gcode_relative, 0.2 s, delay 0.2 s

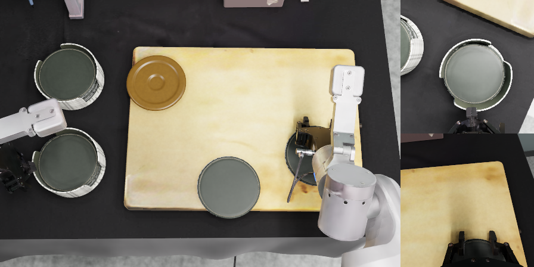R 431 -381 38, 65 -5 -76, -7 -100 0, 39. L 340 107 44, 11 -24 -97, -90 -43 0, 0. Camera 157 -201 873, 29 3 -96, 3 -100 -2

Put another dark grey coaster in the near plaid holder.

T1 G91 G1 X-19.1 Y1.0 Z0.1 A0.0 B0.0 C0.0 S40.2
